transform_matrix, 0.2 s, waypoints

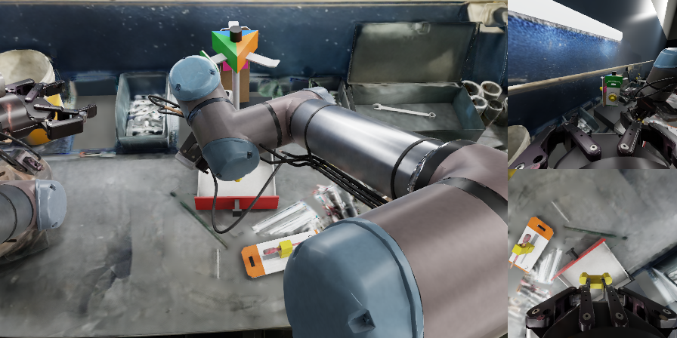R 566 20 104, 20 -16 -97, 61 79 0, 24. L 579 286 285, 71 -61 -35, -65 -76 0, 87. Camera 5 3 847, 59 -4 -81, -3 -100 3
right matrix: -0.764 0.613 0.201 0.566 0.593 0.790 -0.155 0.020 -0.254 0.000 -0.967 0.104; gripper: 0.024
left matrix: 0.264 -0.654 0.709 0.579 -0.233 -0.757 -0.611 0.286 0.936 -0.004 -0.352 0.285; gripper: 0.087

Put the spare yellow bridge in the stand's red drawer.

right matrix: -0.764 0.613 0.199 0.565 0.593 0.790 -0.155 0.021 -0.253 0.000 -0.968 0.089; gripper: 0.000
left matrix: 0.265 -0.653 0.709 0.579 -0.232 -0.757 -0.611 0.286 0.936 -0.003 -0.352 0.285; gripper: 0.088
